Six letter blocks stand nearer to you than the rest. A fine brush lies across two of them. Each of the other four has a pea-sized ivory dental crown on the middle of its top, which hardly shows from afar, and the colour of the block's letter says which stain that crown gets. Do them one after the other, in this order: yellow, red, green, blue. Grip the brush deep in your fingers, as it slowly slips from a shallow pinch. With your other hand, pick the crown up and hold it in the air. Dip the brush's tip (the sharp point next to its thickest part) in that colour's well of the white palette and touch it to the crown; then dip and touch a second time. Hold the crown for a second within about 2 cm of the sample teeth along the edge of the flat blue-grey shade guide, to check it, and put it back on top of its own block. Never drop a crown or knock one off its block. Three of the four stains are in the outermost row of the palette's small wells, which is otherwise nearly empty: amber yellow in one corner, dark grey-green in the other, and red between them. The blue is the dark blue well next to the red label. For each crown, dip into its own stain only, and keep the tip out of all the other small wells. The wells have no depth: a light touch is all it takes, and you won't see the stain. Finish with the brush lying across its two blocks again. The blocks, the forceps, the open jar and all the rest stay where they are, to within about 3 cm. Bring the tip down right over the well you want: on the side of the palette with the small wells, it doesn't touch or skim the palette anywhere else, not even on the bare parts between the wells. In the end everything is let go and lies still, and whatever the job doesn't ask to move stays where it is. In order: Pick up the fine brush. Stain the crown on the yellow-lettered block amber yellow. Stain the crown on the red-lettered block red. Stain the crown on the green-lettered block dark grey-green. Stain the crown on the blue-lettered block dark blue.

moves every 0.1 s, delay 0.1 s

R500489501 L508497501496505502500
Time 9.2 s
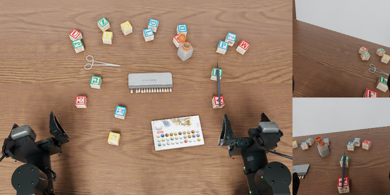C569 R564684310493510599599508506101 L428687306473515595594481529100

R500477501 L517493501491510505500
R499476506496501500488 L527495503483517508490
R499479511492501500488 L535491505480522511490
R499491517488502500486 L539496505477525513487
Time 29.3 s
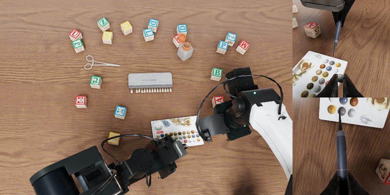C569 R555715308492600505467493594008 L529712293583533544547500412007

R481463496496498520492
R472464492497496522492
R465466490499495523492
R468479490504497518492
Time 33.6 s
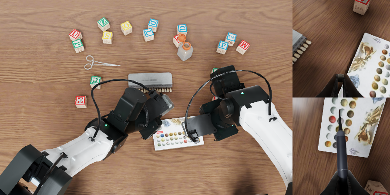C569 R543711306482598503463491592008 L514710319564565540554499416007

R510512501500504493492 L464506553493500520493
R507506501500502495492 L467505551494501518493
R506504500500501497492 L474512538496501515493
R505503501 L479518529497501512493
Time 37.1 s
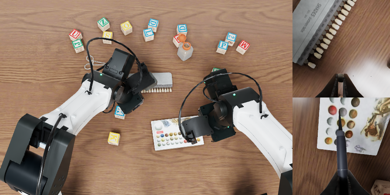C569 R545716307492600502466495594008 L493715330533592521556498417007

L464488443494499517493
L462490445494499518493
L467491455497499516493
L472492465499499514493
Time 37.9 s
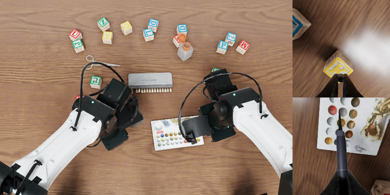C569 R545716307492600502466495594008 L479713303509599507555500416007

L493515498498499505493
L493509498498499504493
L495501501
L496499502
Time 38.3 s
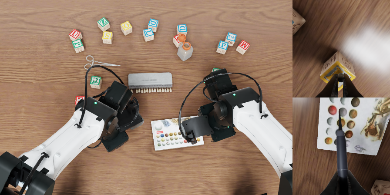C569 R545716307492600502466495594008 L479718302507600504555499417007

L496499501
L496499501
L496499501
L497499501
L498499501
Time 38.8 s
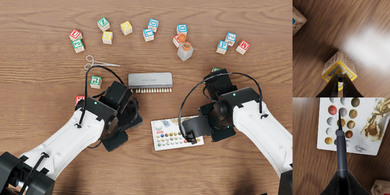C569 R545716307492600502466495594008 L478718302506600505555500417007

hold
hold
hold
L500499500500500500535
L500499499500500500535
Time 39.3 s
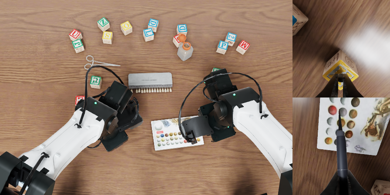C569 R545716307492600502466495594008 L478718302506600505555501417007

L500499500501500500523
hold
hold
hold
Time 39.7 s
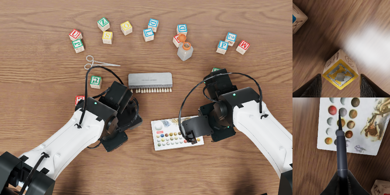C569 R545716307492600502466495594008 L478718302505600505555501417041

L503479504504500498500
L505460508507500496500
L495463518504501495500
L486473530500501495500
L469488537498502496500
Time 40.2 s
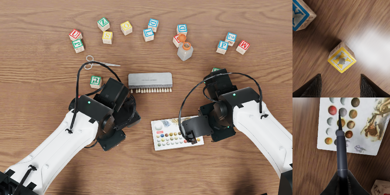C569 R545716307492600502466495594008 L475710303506600507557502418041

L461496542499504497500
L456498545501506497500
L455497546501508497500
L457497544501508497500
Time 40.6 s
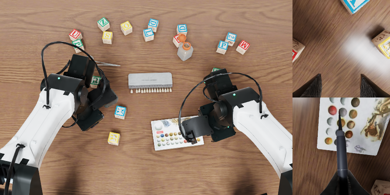C569 R545716307492600502466495594008 L462708314506600506561501421041

L461497542502509497500
L473498533502508496500
L483498525501507496500
L495505514500506498500
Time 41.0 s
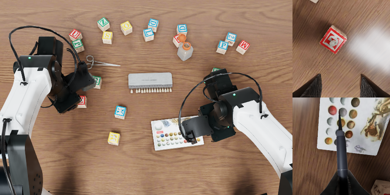C569 R545716307492600502466495594008 L445708326506600506559501419041

L501511508500505501500
L503511504500503501500
L502510502
L502510499497502500500
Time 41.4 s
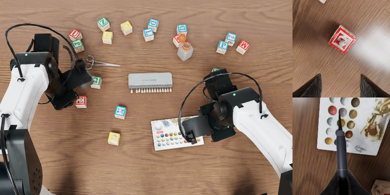C569 R545716307492600502466495594008 L444708328506600507557503418041

L503508500498502499500
L503508501498502499500
L503508500498502499500
L503507501498502499500
L503504500
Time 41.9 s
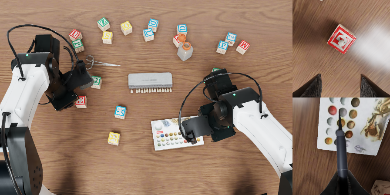C569 R545716307492600502466495594008 L444709328506600506557502418041

L503502501
L502500501
L502499501
L502499501
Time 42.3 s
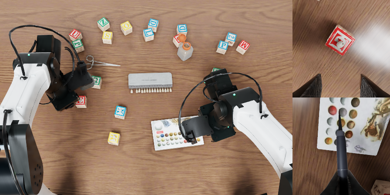C569 R545716307492600502466495594008 L444710328506600505556501417041

hold
hold
hold
hold
hold
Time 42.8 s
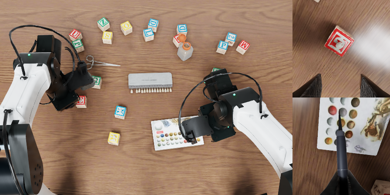C569 R545716307492600502466495594008 L445711328506600505556500417041

L503497511503500500500
L506494520506500500500
L511500524505500500500
L515506523504499500500
L512516509500498500500
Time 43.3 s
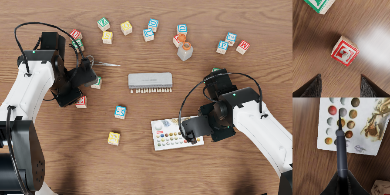C569 R545716307492600502466495594008 L447711332507599508554503416041

L507521496496497500500
L502518493496497500500
L501517492496497501500
L501511494498498501500
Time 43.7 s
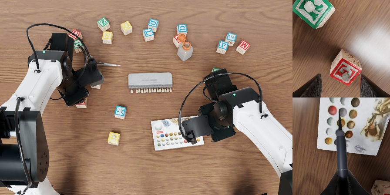C569 R545716307492600502466495594008 L450717334507600507554502416041

L500506495
L498504495
L498503495
L498503495
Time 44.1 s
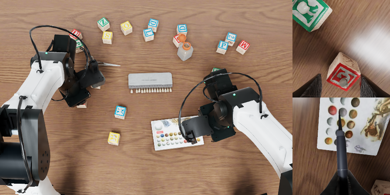C569 R545716307492600502466495594008 L451718333507600506554502416041

L498503495
L498502497
L498500499
L498499500
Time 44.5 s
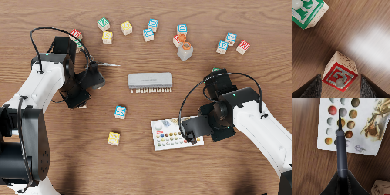C569 R545716307492600502466495594008 L451719332507600505555500416041

L498499500
L498499500
hold
hold
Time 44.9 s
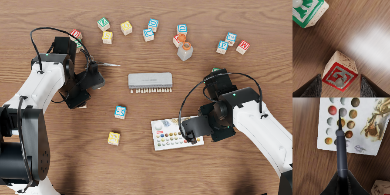C569 R545716307492600502466495594008 L451719332506600505555500417041

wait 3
L494489498
L489479495503500500500
L494489499502500499500
L500502505501500499500
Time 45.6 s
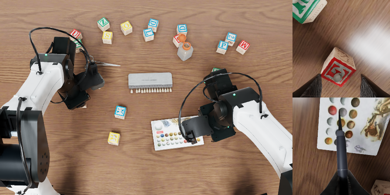C569 R545716307491600502466495594008 L450717331506600505555501417041

L502509503
L501509502
L500506501
L500505501
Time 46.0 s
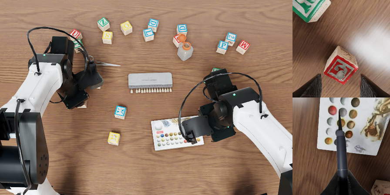C569 R545716307491600502466495594008 L450717332506600506556502417041

L500505501
L500505501
L500504501
L500502502
